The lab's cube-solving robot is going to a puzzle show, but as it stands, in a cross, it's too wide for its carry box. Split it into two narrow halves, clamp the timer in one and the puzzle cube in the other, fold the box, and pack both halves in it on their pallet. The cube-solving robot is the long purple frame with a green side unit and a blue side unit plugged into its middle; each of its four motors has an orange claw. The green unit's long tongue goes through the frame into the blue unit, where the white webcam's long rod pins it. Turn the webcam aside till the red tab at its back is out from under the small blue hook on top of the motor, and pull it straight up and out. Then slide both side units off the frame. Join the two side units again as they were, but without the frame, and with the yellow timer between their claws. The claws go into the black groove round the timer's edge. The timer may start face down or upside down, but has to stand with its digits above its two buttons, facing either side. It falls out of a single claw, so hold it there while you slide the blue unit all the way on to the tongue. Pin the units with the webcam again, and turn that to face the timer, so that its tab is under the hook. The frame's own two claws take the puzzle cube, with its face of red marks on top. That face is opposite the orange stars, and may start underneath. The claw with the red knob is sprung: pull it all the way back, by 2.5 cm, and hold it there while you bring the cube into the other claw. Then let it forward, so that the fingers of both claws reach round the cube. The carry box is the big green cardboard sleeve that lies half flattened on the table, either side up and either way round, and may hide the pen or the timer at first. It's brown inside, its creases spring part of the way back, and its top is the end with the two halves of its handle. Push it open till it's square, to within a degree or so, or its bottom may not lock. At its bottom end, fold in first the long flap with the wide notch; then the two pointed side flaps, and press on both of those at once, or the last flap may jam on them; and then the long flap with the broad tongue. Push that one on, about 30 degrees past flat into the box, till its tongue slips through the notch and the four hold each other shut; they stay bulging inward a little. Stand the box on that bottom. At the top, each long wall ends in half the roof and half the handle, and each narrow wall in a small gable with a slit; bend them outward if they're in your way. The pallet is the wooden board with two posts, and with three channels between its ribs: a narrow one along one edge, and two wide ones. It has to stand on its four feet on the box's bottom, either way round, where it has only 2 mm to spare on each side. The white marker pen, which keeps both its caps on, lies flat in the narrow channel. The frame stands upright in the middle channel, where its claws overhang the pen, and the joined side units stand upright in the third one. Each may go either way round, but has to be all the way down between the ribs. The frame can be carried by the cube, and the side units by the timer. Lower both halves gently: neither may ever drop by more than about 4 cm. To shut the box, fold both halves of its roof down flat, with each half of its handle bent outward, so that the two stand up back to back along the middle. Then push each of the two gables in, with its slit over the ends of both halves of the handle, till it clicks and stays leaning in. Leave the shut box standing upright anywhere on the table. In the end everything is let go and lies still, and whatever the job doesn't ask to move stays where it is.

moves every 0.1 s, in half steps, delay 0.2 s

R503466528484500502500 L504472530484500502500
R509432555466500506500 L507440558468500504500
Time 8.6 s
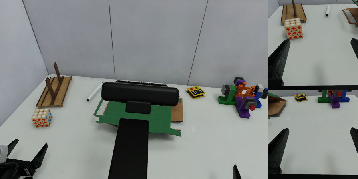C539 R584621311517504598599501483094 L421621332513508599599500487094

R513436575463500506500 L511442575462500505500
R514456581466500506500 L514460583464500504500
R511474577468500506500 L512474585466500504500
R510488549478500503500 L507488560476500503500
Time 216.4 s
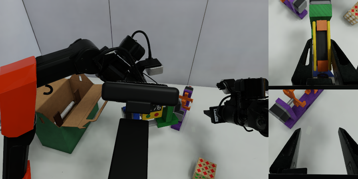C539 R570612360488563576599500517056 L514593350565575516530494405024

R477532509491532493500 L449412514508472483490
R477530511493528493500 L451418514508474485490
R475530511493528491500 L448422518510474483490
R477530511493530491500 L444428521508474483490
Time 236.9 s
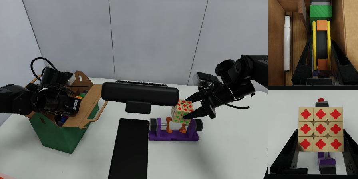C539 R542606354420560506508500600056 L447617372519571568596502472024

R488498518500494504490 L498512496
R490496517 L498514496
R490496517500496504490 L498514496
R491498511 L497512494
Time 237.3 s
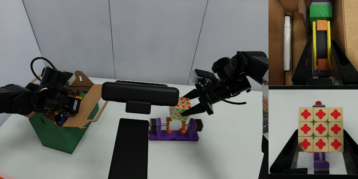C539 R541605357420559504505500600056 L447617372519571568596502472024

R493500507 L497512494
R494498503 L500514496
R494498503 L499514494
R494498501 L497512494
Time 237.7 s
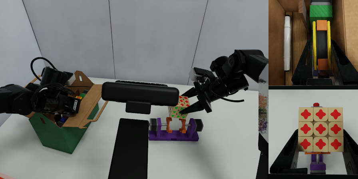C539 R540605359419559503504500600056 L447617372519571568596502472024

R494500501 L498512496
R496500500 L498514496
R496498500 L497512494
R496498500 L497512494
R496500502 L499514494
R496500502 L500512496
R496500500 L498512496
R496498502 L498512496
R496498502 L497512494
R496498502 L500506496496498502490
R496500500 L500498496496494502490
R496500500 L500500498496494502490
R496498500 L500504500498494502490
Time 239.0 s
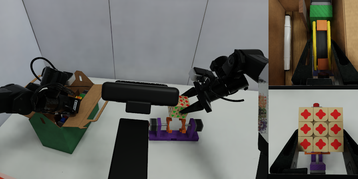C539 R540605359419559503504500600056 L447617372518571568596502473024

R496498502 L502506500498494502490
R496498502 L500508500498492502490
R496498502 L500512500498498502490
R496498502 L498514500
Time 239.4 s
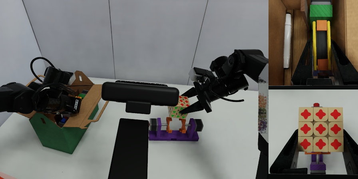C539 R540605359419559503504500600056 L447617372515572568597502478024

R496498502 L498516500498504502490
R496500500 L500518500
L498512498498504502490
L498506496496504502490
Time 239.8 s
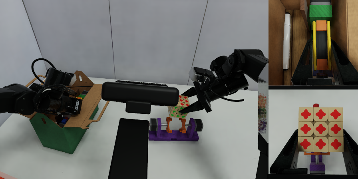C539 R540605359419558503503500600056 L447618372515571568597502477024

L498506496
L498506496
L498506498
L498508498
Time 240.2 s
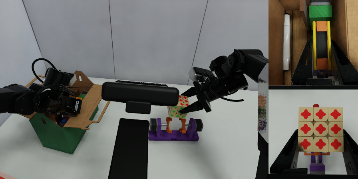C539 R539605359419558503503500600056 L447618372516572568597502476024

L498506498
L500506498
L500506498
L500508498
L500506498
L500506498
L500506498
L500508498
L500506498
L498508496
L498508496
L498510496496500502514
L496510497496500502511
L495510495496500502509
L497514492
L496486486494500501500
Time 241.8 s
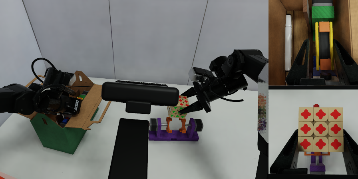C539 R539605359419558502503500600056 L446617373515571568597503476033

L494456481494500501500
L493432479
L493430479
L508448479498510504500
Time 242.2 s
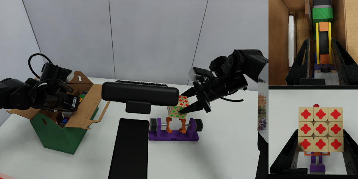C539 R539605359418558502503500600056 L446612371515572568597502476033

L524462481499518506500
L548482480499528508508
L564494480501536510508
L570506480501540512505
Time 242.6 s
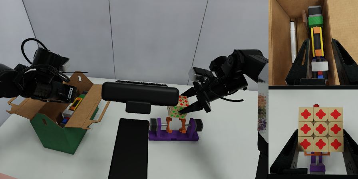C539 R539605359418558502503500600056 L449599368520570568595504469035

L570508482501540512500
L568510482501540512500
L571514484501542512500
L569520484502540514500
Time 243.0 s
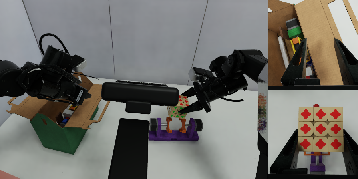C539 R539605359418558502503500600056 L461597365533568565583511446041

L569524486502540514500
L569530488501540512500
L569534490503540512500
L568544492503540512500
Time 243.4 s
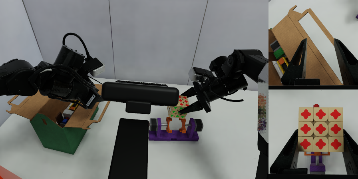C539 R539605359418558502503500600056 L475597363546567558564519426041

L570552494501540512500
L566562494501538512500
L564570494502536514500
L539560493497524512500
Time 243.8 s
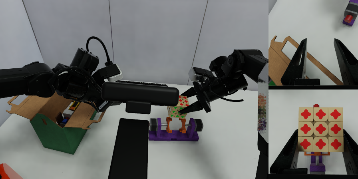C539 R539605359418558502503500600056 L489600362559565548541527413041

L535564492497524510500
L537568490499526510500
L535570488499524512500
L526568485497520512500
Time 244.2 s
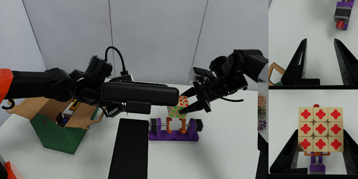C539 R539605359418558502503500600056 L498607362565565539523532408041

L520558485495516511500
L514550486495514509500
L510544487497512508500
L507540487497510508500
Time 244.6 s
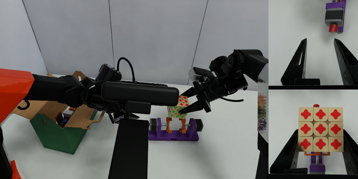C539 R539605359418558502503500600056 L504614361567567532510535407041

L505538487495508507500
L505536487495508507500
L503536488497508508500
L505536487497508508500
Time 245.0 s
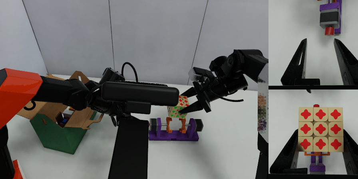C539 R539605359418558502503500600056 L506618360568567529505536407041

L501532488495506507500
L497528490495504507500
L495522493495502507500
L495522493495500507500
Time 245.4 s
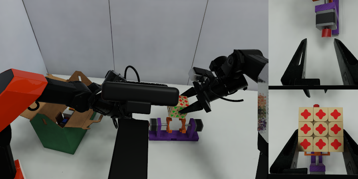C539 R539605359418558502503500600056 L507620359569568527501536407041

L495520493495500507500
L495520493497502506500
L495520493497502504500
L495522493495500505500
L493520493495500507500
L493520493495502507500
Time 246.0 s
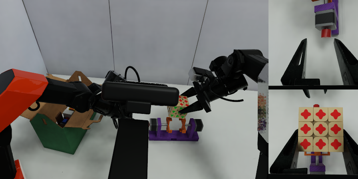C539 R539605359418558502503500600056 L508620359569567527501536407041

L495520493495502507500
L493520493495500507500
L493520493495500507500
L495520493497500504500
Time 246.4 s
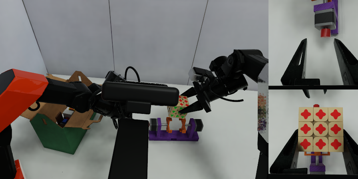C539 R539605359418558502503500600056 L508620359568568527500536407041

L495520493497502504500
L495518493497502504500
L493518493495500507500
L493518493495500507500
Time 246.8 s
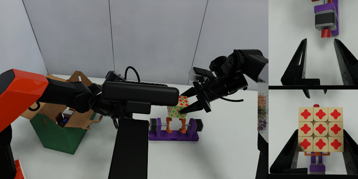C539 R539605359418558502503500600056 L508620359569567527501536407041

L503532494495502507500
L513548494495502507500
L519560494493502509500
L519566492493502511500
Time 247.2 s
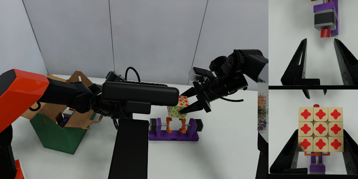C539 R539605359418558502503500600056 L509621359569567527500536407041

L519566494493502511500
L517564492493502509500
L507550493493500509500
L499536492495500509500
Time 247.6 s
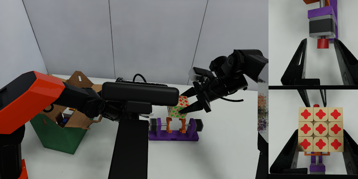C539 R539605359418558502503500600056 L514628359568569525499536407041

L495524493495500507500
L495520491497502504460
L493520491497500504460
L493522491495500507472
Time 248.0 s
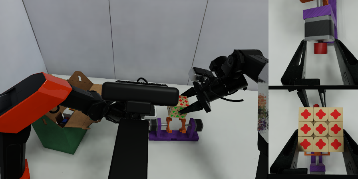C539 R539605359418558502503500600056 L515631359567570525499535406034

L493522491495502507481
L493520491495502507481
L491522491495500507481
L491524491495500507490
L491522491495500507490
L491522491495500507490
L491522491495502507490
L483520490495502507490
L473520491495500507490
L469522490495500507490
L469522490493502507490
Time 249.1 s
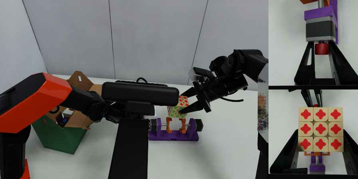C539 R539605359418558502503500600056 L515631360568569526499536407019

L473522489493502507490
L473522489493502507490
L471522489495500507490
L471522489495500507490
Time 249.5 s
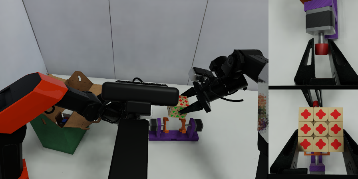C539 R539605359418558502503500600056 L512631360568569525499536407019

L475522489493500507490
L483522490493502509490
L487522490493502509490
L487522490495502507490
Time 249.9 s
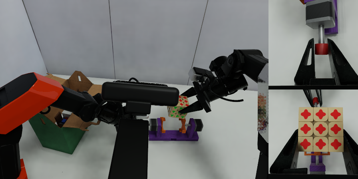C539 R539605359418558502503500600056 L509631360568569526499535407019

L489522489495502507490
L489522489495500507490
L489522489495500507490
L489522489495500507490
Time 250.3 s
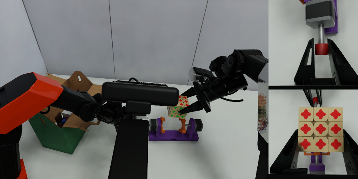C539 R539605359418558502503500600056 L509631359568569525499536407019

L487522491493500507490
L487522491493502509490
L489522489495502509490
L489522489495500507490
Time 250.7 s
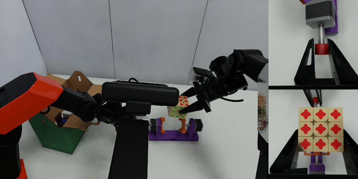C539 R539605359418558502503500600056 L509631359568569525499536407019

L489520491495500507490
L489522491495500507490
R498514498500498500490 L489522491495500507490
R496524497500496500490 L489522489495502507490
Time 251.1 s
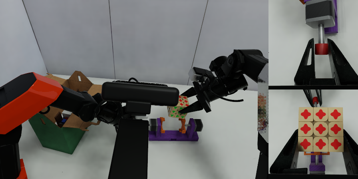C539 R539605359418558502503500600056 L509631359568569525499535407019

R495528495 L489522489495502507490
R495522495498496500490 L489522491495500507490
R498518496 L491522491493500507490
R498516496500498502490 L489522489493500507490
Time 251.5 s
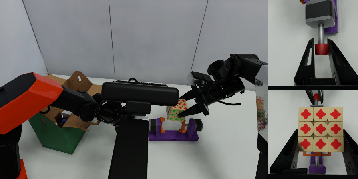C539 R539609358419558501501500600056 L509631359568569525499536407019

R498512498 L489520491495500507490
R498512498 L491520491495502507490
R496512500 L491522491495502507490
R496512498 L491522491495500507490
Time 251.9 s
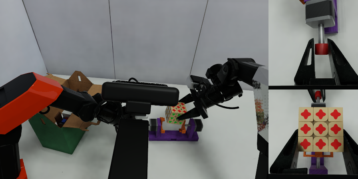C539 R538612358418557500500500600056 L509631359568569525499536407019

R498506498 L489520491495500507490
L489520491495500507490
L491520489495500507490
L491522489495502507490
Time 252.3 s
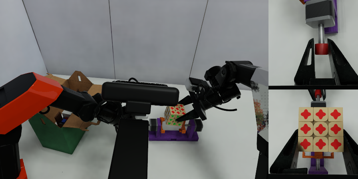C539 R538614358418557500500501600056 L509631359568569525499536407019

L489522491495502507490
L489522491495500507490
L489522491495500507490
L489522491495500507490
L489522491493500507490
L491522489493500507490
L489522491495502509490
L489520491495502507490
L489520491495500507490
R502500500 L489520491495500507490
R506502499500500498490 L491522491495500507490
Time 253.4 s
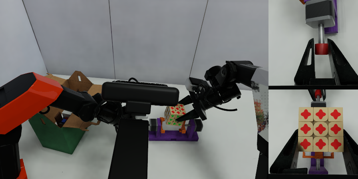C539 R538614358418557500500500600056 L509631359568569525499535407019

R502514500500500484490 L491522489495500507490
R496526500500500470490 L491522491495500507490
R490532499501498476490 L489520491495502507490
R492532501503498488490 L489520491495502507490
R500528500501500492490 L489522491495500507490
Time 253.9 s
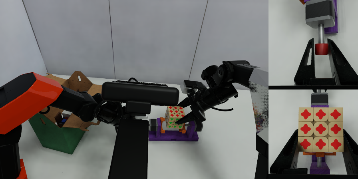C539 R538617358425567499500501600056 L509631359568569525499536407019

R502526500 L489522491495500507490
R500522500 L491522491495500507490
R500522500 L491522489495500507490
R500514500 L489522491495500507490
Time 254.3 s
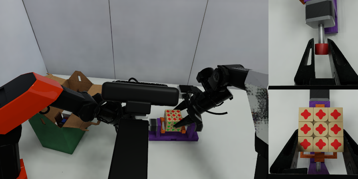C539 R537622358428570500500500600056 L509631359568569525499536407019

R502514500 L489522491495502507490
R502516500 L489522491495502507490
R502518500 L489522491493500509490
R502520502 L489522491493500509490
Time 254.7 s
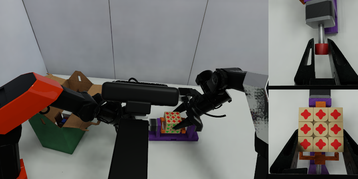C539 R537625358428570500500500600056 L509631359568569525499536407019

R500514502 L489520491495500507490
R502510500 L489522489495500507490
R502506500 L491520491495500507490
R502506502 L491522491495502507490
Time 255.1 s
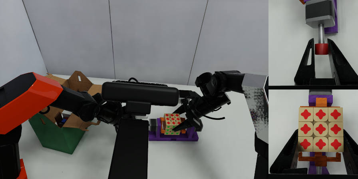C539 R537627358428570500500499600056 L509631359568569525499535406019

R502504502 L489520491495502507490
R502504502 L489520491495500507490
R502504502 L491520491495500507490
R502504502 L491522491495500507490
R502504502 L489522491495502507490
L489520491495502507490
L489520491495500507490
L491522491495500507490
L491522491495500507490
L489522491495502507490
R500504502 L489520491495502507490
R502506502500500504490 L491520491495500507490
R504506502 L491520491495500507490
R504506502499500506490 L489520491495500507490
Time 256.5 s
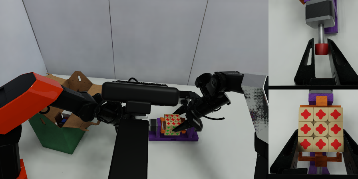C539 R537627358429570500500499600056 L509631359568569525499535406019

R506504501 L489520491495502507490
R510504501 L491522491495502507490
R510500499498500498490 L491522491495500507490
R508498499 L489520491495500507490
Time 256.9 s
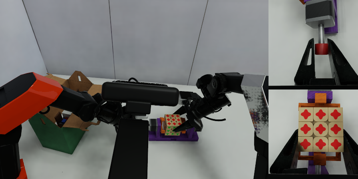C539 R538628359427568500499499600056 L509631359568569525499535406019

R506496501500500498490 L489520491495500507490
R506496501502502498490 L489520491495500507490
R506498501 L491522491495502507490
R508500499500500496490 L491522491495502507490
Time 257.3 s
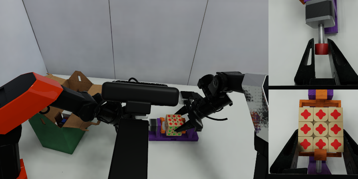C539 R539628358428569499499500600056 L509631359568569525499535406019

R510500501 L489522491495500507490
R510500501 L489520491495500507490
R506498501 L491520491495500507490
R504500502 L491522491495500507490
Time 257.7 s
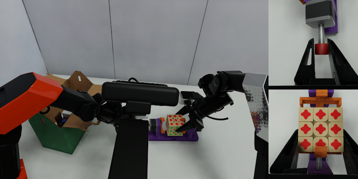C539 R540628358429570499499500600056 L509631359568569525499535406019

R504500502 L491522491495502507490
R504500502 L489520491495502507490
R504500502 L489520491495500507490
R504498502 L489520491495500507490
R504500502 L489522491495500507490
L491522491495500507490
L491522491495500507490
L491522491495502507490
L489520491495502507490
L489520491495500507490
L489520491495500507490
L499522490495500507490
L507522491495500509490
L513520492495502509490
L515524492495502509490
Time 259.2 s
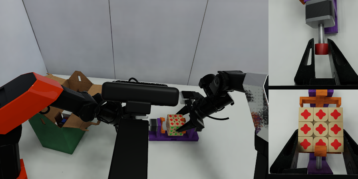C539 R540628358429570499499500600056 L509631359568569525499535406019

L515524490495500507490
L515524490495500507490
L507524491495502509490
L499524492495502509490
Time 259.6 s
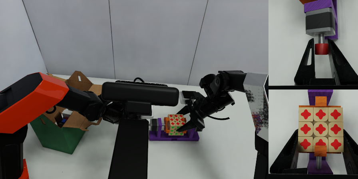C539 R541628358429570500499500600056 L513631359568569525499535406019

R498498498500500500526 L491524491495500507525
R498500498500500500526 L491524491495500507525
R498500498500500500522 L493522493495502507521
R496500498 L493520493495502507500
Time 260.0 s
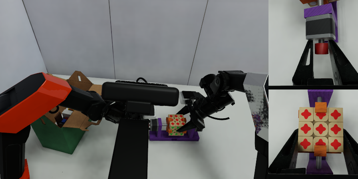C539 R541628358429571500500500600067 L515631359568569525499535406031

R496500498 L491522493495500507500
R496500498 L493520493497500506500
R496500498 L493520493497500506500
R496500498 L493518493495500507500
